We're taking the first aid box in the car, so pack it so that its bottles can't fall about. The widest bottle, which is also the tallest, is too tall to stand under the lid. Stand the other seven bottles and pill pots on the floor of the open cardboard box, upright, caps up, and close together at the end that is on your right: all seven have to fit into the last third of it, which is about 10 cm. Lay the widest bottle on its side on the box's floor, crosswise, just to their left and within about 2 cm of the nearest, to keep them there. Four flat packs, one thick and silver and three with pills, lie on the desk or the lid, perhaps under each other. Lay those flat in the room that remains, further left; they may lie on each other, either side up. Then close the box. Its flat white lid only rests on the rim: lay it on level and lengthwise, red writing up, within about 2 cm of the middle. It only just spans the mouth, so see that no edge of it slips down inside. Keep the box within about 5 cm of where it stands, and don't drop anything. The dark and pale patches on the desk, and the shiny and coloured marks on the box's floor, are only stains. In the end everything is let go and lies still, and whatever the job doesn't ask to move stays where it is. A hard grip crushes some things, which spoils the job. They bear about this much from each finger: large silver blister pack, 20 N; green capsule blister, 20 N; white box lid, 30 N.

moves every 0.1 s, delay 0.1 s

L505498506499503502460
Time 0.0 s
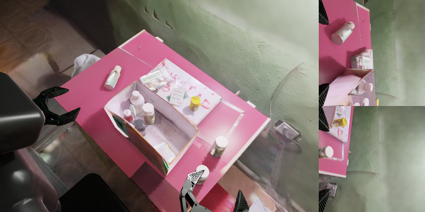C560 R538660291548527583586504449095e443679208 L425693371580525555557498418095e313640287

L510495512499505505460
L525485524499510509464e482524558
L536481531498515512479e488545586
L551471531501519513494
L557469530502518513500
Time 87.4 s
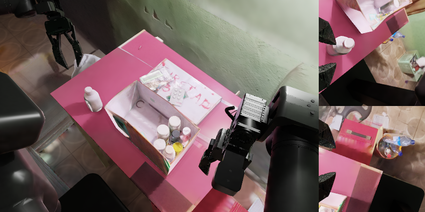C560 R534668289492598482409500542044e525595238 L417678393528563427405508471034e338621390

L494544503477488493500
L504550492476488493500
L509552485476488494500
L514549478478490495500
L516545475480491495500
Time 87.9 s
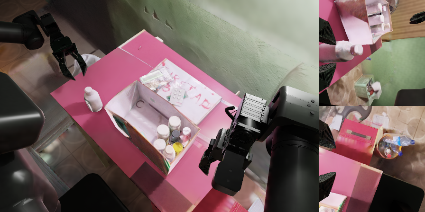C560 R534668289492598482409500542044e525595238 L422698389552524418415505448034e347637391

L513532480485494497500e516542487
L507523485490496499500e509530488
L504508496496497498500
L500504498
L499500501
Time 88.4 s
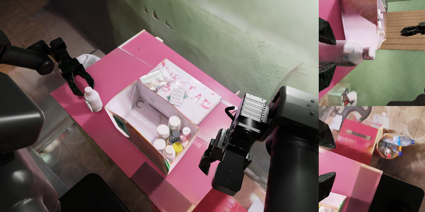C560 R534668289492598482409500542044e525595238 L426707383558509419419500442034e354651387

hold
hold
L501499499500500500540
L502500497500500500540
L505501492500500500531
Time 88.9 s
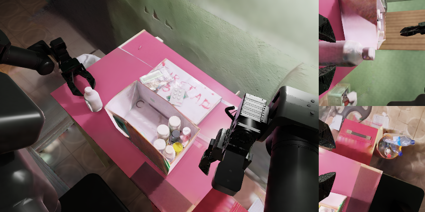C560 R534668289492598482409500542044e525595238 L427707383558508419419500442061e354651387

L508501489500500500513
L510500485
L511500484
L509500487
L506500491
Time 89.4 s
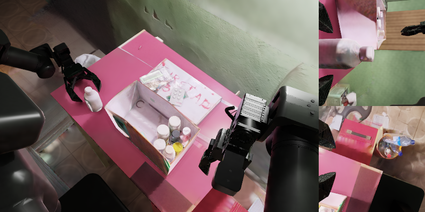C560 R534668289492598482409500542044e525595238 L432708375558508419419500442074e353651387

L503500496
hold
hold
hold
L500500501501500500460
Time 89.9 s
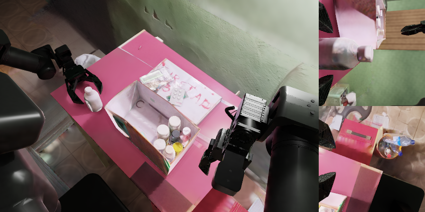C560 R534668289492598482409500542044e525595238 L432708374558508419419500442074e353650387

L500500500500500500460
L500499500500500500460
L500500500500500500460
L500500500500500500460
L500500500500500500460
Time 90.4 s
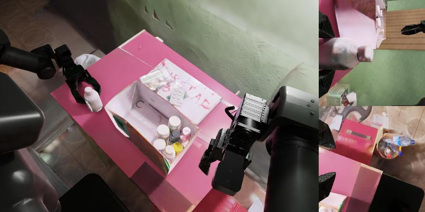C560 R534668289492598482409500542044e525595238 L432708374558508419419500442049e352649388

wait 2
L501491499501500500490
L503482499502501499490
L511463497509504496490
L520450493515506494490
L529438493521508490490
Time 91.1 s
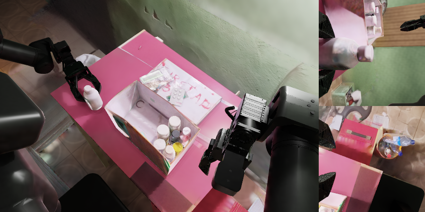C560 R534668289492598482409500542044e525595238 L436697372554516418416509447049e349641390

L534436490524509488490
L537434490525510487490
L536434489526511488490
L536434488526511488490
L536434488526510487490e511487507
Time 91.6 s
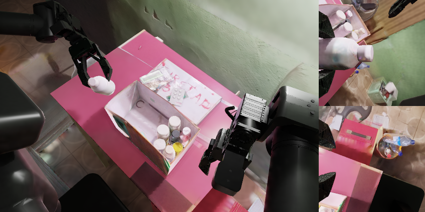C560 R534668289492598482409500542044e525595238 L453667366545544422413543475049e348626394

L537449487526510487490e521494508
L538463484525511487490
L541496483524511489490
L545519482525511489490
L545538480524511490490
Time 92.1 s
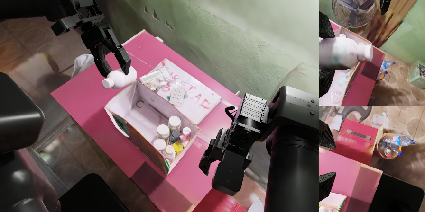C560 R534668289492598482409500542044e525595238 L473659360544567441424563516049e362624397

L545543480524511490490
L542545480522511491490
L540543480521510492490e540523495
L529532485515507494490e529520494
L519520487508504496490
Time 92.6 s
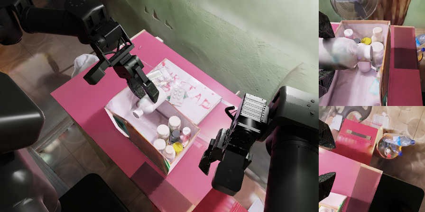C560 R534668289492598482409500542044e525595238 L494680351548579462441561553049e380631397

L509509495504502498490
L502503496
hold
hold
hold
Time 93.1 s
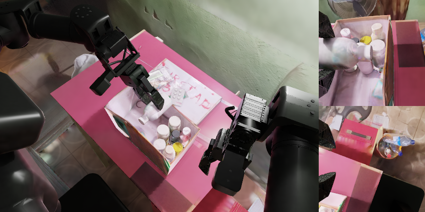C560 R534668289492598482409500542044e525595238 L496682350549580464443560556049e384634396

L499505499
L498509500
L497522500
L497532500
L496540499
L497542499
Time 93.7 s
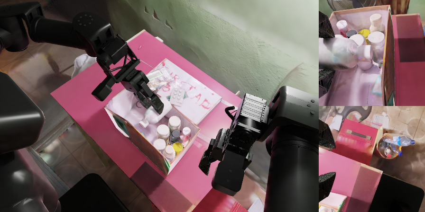C560 R534668289492598482409500542044e525595238 L496693351549580465443560556049e383637395

L498542498
L498541498
L498532498e501518493
L498524498e501515493
L501515497
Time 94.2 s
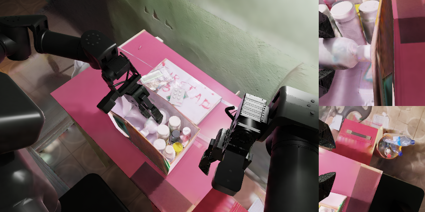C560 R534668289492598482409500542044e525595238 L495711350549580465443560556049e384644393

L503510497
L505505494
L507502492
L508501492
L508501492
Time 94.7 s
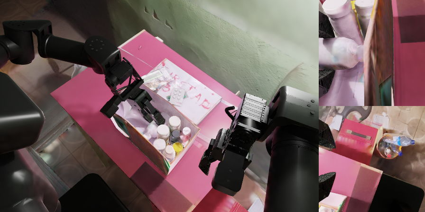C560 R534668289492598482409500542044e525595238 L498713348549580464443560556049e386646391

L508501492
L508502492
L505503495
L503503497
L501502498
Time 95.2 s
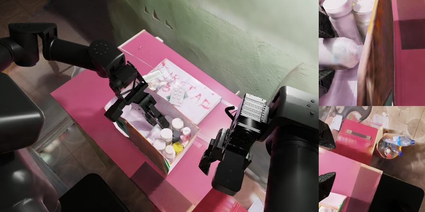C560 R534668289492598482409500542044e525595238 L501714345549580464443560556049e389647390

hold
hold
hold
L500500499499500500514
L500500499499500500507
L500500499500500500505
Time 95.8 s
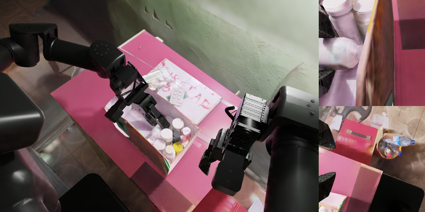C560 R534668289492598482409500542044e525595238 L501714345549580464443560556055e390648390

hold
hold
hold
L495494504
L491487507
L483471515
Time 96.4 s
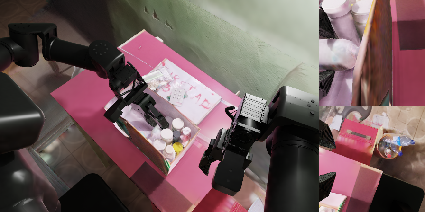C560 R534668289492598482409500542044e525595238 L499712345548580464443560556056e386646391

L476458520
L472449525
L471446525
L477453532504501501500
L484462537508502502500e492482505
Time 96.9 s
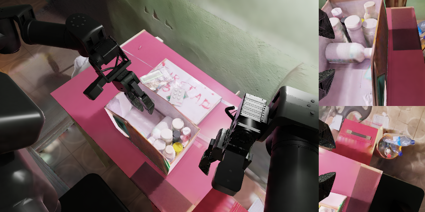C560 R534668289492598482409500542044e525595238 L485690356546581464442558557056e378636396

L499478548515505505500e518486503
L510491557519508509500
L520499561522509510500
L522503565524509511500
L520509559523509511500
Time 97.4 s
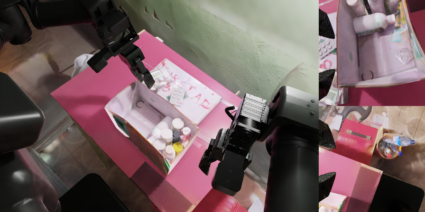C560 R534668289492598482409500542044e525595238 L488687384529595490446525580056e392628395

L519513554521508510500
L513525537514505507500
L508534522508502504500
L502532509503501502500
L499526500
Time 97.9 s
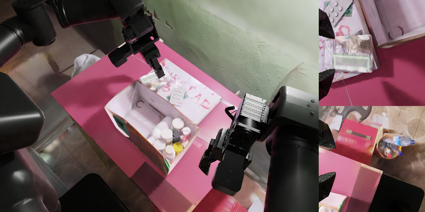C560 R534668289492598482409500542044e525595238 L495700401519598511452500588056e410624389

L499513499
L500504499
hold
hold
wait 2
L500503501500499500539
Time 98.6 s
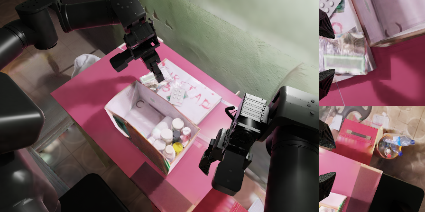C560 R534668289492598482409500542044e525595238 L494703401518598510452500588056e411626389

L500506501500499500539
L500505500500500500531
L499506499500500500514
L499508499
L499508499
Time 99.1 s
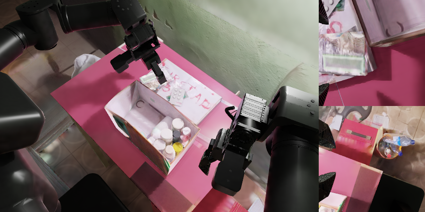C560 R534668289492598482409500542044e525595238 L495706401519598511452500588096e411627388

L499508500
L499508500
L499508500
L499508500
L499509499
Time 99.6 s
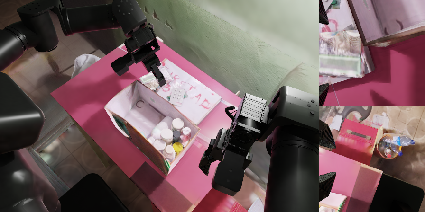C560 R534668289492598482409500542044e525595238 L495709401519598511452500588096e411629388

L499509499
L499508499
L500508499
L499506500
L499504499
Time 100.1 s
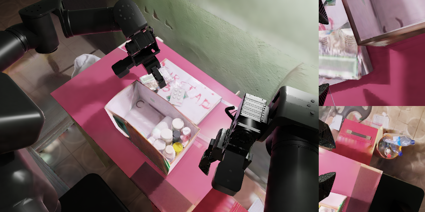C560 R534668289492598482409500542044e525595238 L495712401519598510452500588096e411630388

hold
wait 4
L500500500500500500494
L500499500500500500494
L499498500500500500489
L499497500500500500489
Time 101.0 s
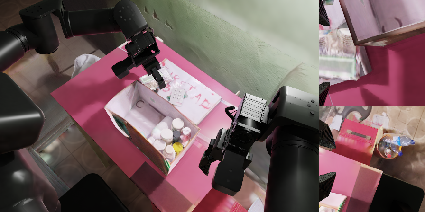C560 R534668289492598482409500542044e525595238 L495713401518598510452500588089e411630388

L499497501500500500489
L500497501500500500489
L500497501500500500489
L500498501500500500489
L500498501500500500494
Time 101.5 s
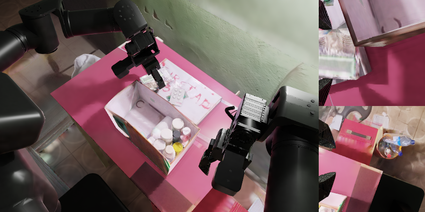C560 R534668289492598482409500542044e525595238 L494712401518598510452500588079e411630388

L500498501500500500494
L500499500500500500494
L500499500500500500504
hold
L500492500
L500485500
L501467501
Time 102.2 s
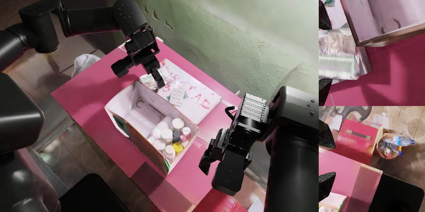C560 R534668289492598482409500542044e525595238 L494709401518598510452500588079e411628388

L501454501
L502444501
L500441500
L496451488501497499500
L492462477501494500500
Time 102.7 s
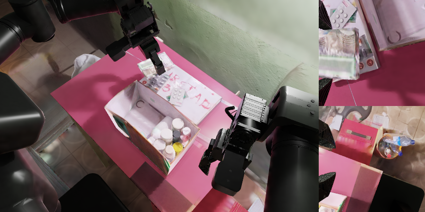C560 R534668289492598482409500542044e525595238 L494683398518598510450501586079e408620391

L486483460500493501500
L484495450500492500500
L480511444500491500500
L480519443500491500500
L482526448500492501500
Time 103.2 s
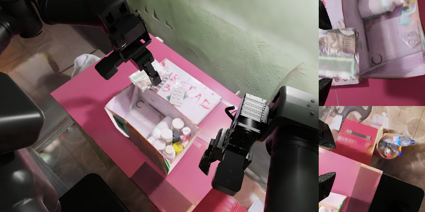C560 R534668289492598482409500542044e525595238 L486681375516598514435500576079e399622395

L483528453499493501500e498511499
L487523466499495501500e499503500
L491514479500497500500
L497506491
L498503496
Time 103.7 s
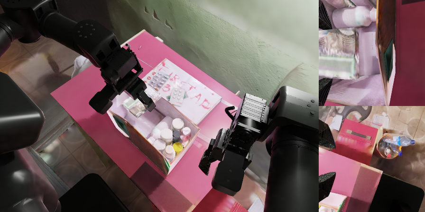C560 R534668289492598482409500542044e525595238 L481689360515598515428500570079e398626395

L500502499
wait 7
L499504500
L499508499
L499519499
L499528499e501503499
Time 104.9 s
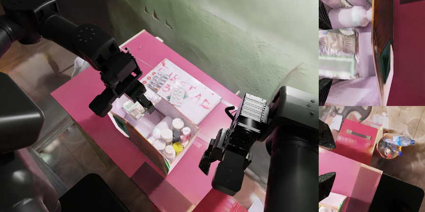C560 R534668289492598482409500542044e525595238 L481692360515598515428501570079e398627394

L497536499e501506498
L498538502
L498539501
L497540499
L498533499
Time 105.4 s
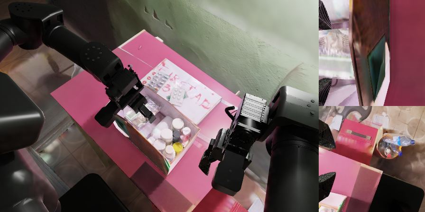C560 R534668289492598482409500542044e525595238 L481712360516598515428501570079e398633393

L497528500
L499518501
L498511500
L500504500
hold
